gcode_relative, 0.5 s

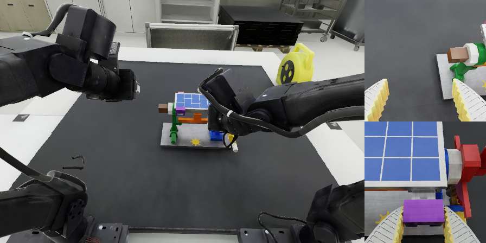R 288 -80 167, 81 0 -59, 1 -100 1, 27. L 274 183 251, 76 -14 -63, -10 -99 10, 49. Camera -155 38 522, 76 -1 -65, 2 -100 4

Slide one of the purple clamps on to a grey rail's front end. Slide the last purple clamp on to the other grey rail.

T1 G91 G1 X6.9 Y-1.9 Z0.1 A0.0 B-0.5 C-0.6 S0.0
T2 G91 G1 X0.0 Y0.0 Z0.0 A0.0 B0.0 C0.0 S50.1
